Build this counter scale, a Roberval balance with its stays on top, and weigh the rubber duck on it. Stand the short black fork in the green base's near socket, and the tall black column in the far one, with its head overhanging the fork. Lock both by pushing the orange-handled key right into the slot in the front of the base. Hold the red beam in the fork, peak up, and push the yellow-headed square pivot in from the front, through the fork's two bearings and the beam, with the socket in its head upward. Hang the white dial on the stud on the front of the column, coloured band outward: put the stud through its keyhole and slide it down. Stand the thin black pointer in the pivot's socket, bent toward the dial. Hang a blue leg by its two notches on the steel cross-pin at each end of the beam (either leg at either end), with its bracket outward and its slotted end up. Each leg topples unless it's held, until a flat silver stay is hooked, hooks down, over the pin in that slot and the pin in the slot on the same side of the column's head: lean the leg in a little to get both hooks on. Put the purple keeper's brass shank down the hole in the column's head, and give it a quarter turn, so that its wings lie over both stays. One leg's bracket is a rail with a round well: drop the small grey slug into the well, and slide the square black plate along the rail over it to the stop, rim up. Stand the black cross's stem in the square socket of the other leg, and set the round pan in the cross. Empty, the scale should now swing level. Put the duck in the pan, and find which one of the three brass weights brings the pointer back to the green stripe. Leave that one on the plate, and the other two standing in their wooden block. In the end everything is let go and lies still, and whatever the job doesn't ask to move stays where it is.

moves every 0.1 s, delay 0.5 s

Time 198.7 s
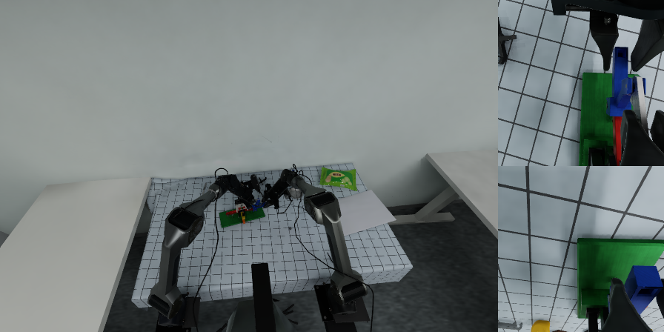C549 R514727382453587487525499403028 L499707378544589514526502403016

R510471493510503501500 L479502522501488501500
R510468491511505501500 L476506525501486501500
R511467489512505501500 L475507528501485500500
R511463489513505502500 L472509531501483500500
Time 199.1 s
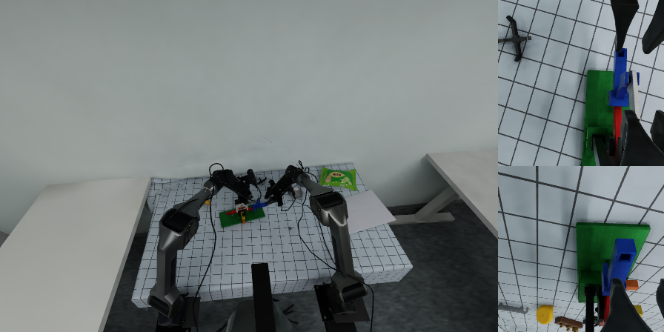C549 R518717379453588491524503403028 L495701382544588518532503405016

R512461488513505502500 L471512531501482501500
R512461488513505502500 L470513530501483501500
R512460488514506502500 L468514530501482501500
R512460487514506501500 L466515529501482500500
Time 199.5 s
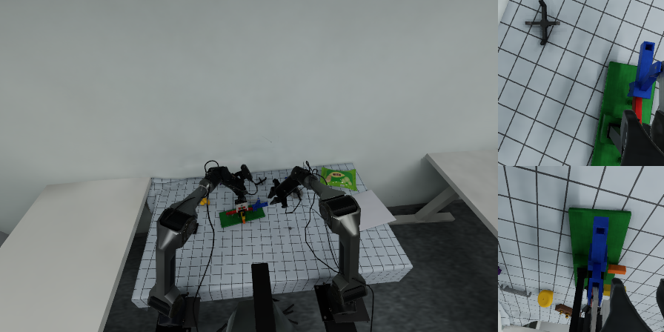C549 R521706374451587503520515403028 L487700389540588524546504411016

R512461487513506501500 L467515528501482500500
R512460487513506502500 L465516527501482500500
R513460486513506502500 L464517526501482500500
R513461486513506502500 L464517524501482500500
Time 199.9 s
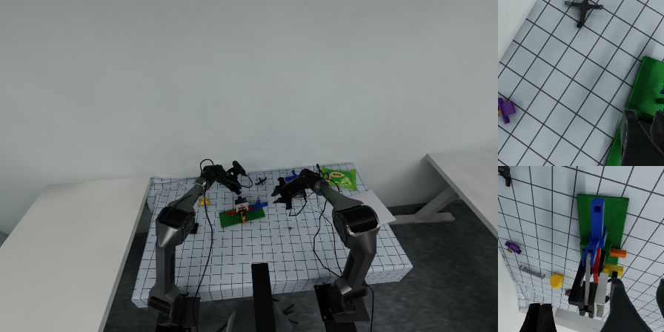C549 R524695370450585515516527405028 L479703395536588530559504419016

R513460486513507502500 L462518523501482500507
R513460486513507502500 L461520521500482500507
R514462487513507501500 L462521519500483500500
R511475492509505500500 L460523518499482501500
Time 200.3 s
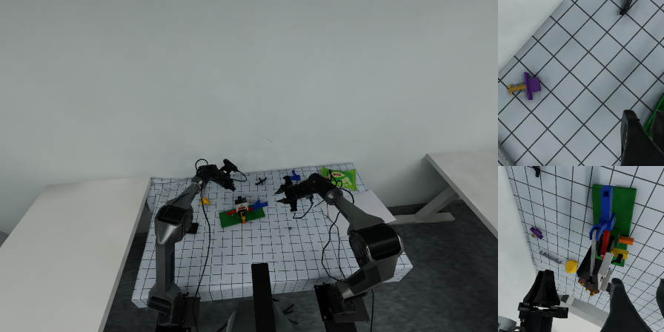C549 R527683364449580530511541409028 L469707402530588536573503432016

R507487498505503500500 L459524517500482501500
R505496502 L459524515500483500500
R504498503 L459525513500483500500
R504497503 L459528510499483500500
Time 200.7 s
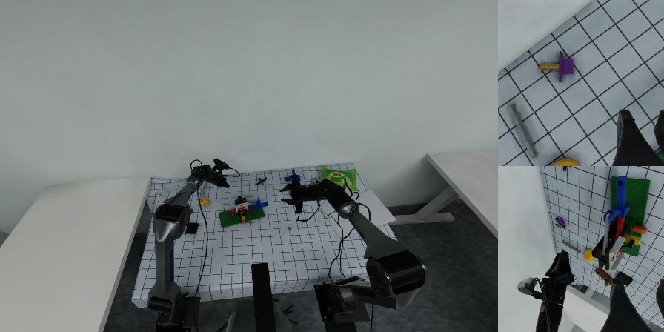C549 R531669358448573544504554416028 L456712408522589541586502448022

R503497503 L461529507498484500500
R503497502 L471524504498488500500
R502498502 L475522502499490500500
R501499501 L478521501499491501500
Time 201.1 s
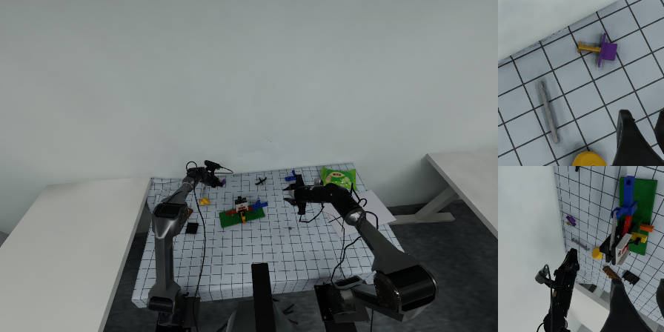C549 R531668357449572546503555417028 L444718412515589543594501465022

L479521501499492501500
L480520500499493501500
L483518500499494501500
L485515500499495500500
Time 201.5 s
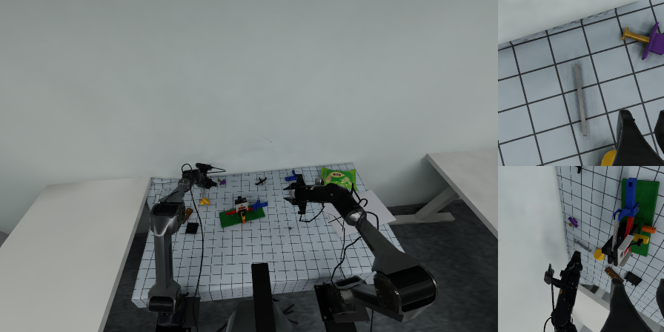C549 R532667358449572548502556417028 L436723413510590543597500476022

L487514500499495501500
L487514500499496501500
L488514501500496501500
L488513501500496501500
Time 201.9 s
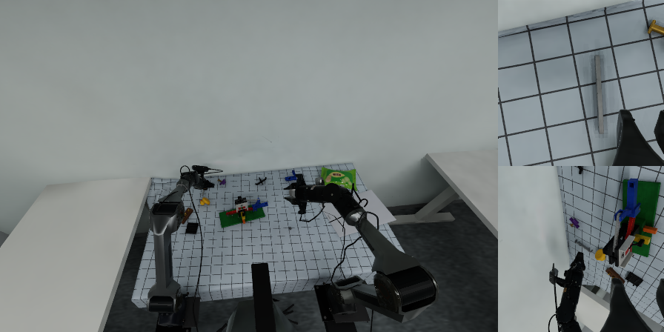C549 R532667358449572548502557418028 L431727413507590543599500483022

L490510501500497501500
L492509500
L494508500
L494508500
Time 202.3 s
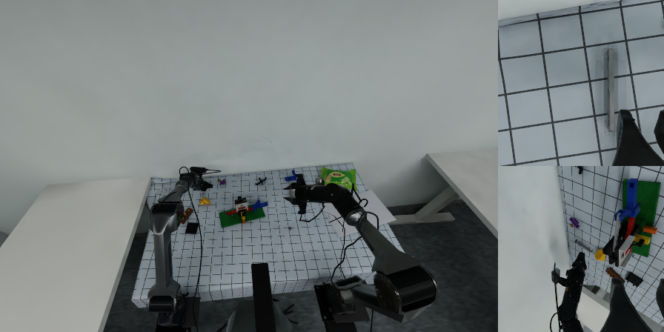C549 R532667358449572548502557418028 L429729413506591542599500487022

L494508500
L494508500
L495506500
L497504500
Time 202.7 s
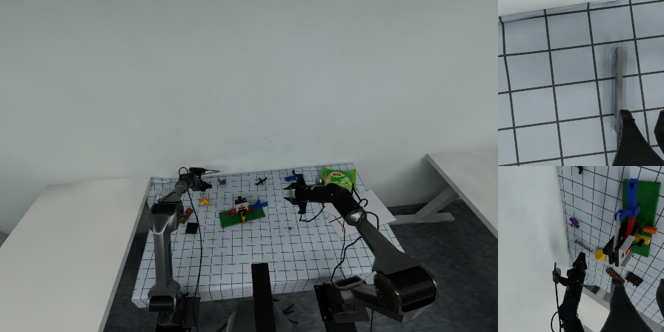C549 R532667358449572548502557418028 L427730413505591542599500489022

L499503500
hold
hold
hold
hold
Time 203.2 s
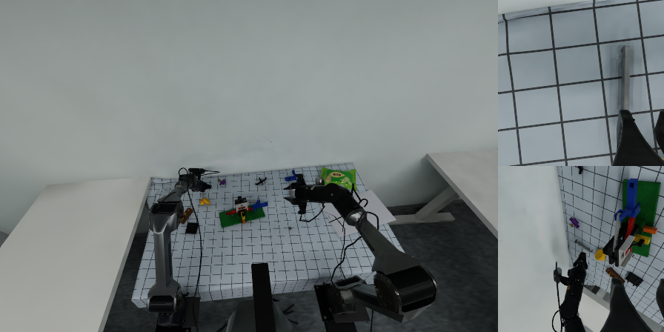C549 R532667358449572548502557418028 L426731413504591542599501490022

L501507503
L501513506
L501515507
L501511509
L502506510
L502504510
